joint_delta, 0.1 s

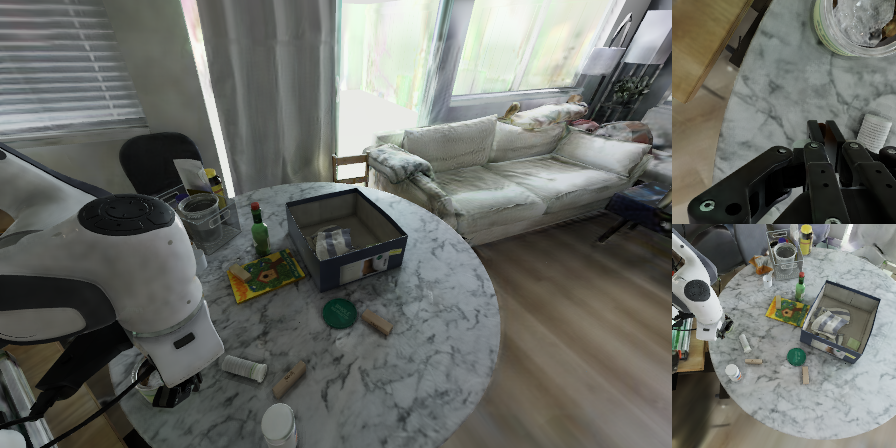R joints -21 -13 -18 -162 -2 145 17, 271 -206 103, -6 10 -99, 82 57 0, 9. Camera 229 -515 583, 67 46 -59, 58 -82 2

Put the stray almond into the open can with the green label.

R532371560421524427620491
